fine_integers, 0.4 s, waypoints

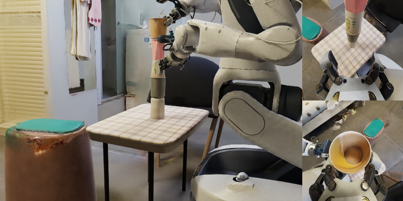R 408 -9 440, 42 71 -56, 80 -58 -15, 92. L 326 82 250, 58 -58 -57, -67 -74 7, 108. Camera -102 1144 343, 42 -88 -20, -90 -43 1
40755,-889,44046,-21634,-10024,-10335,9239,32565,8242,25012,23313,-8541,11841,10779

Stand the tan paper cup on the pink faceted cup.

40520,-778,43658,-21601,-10083,-10300,9088,32555,8241,25016,23338,-8569,11879,10772
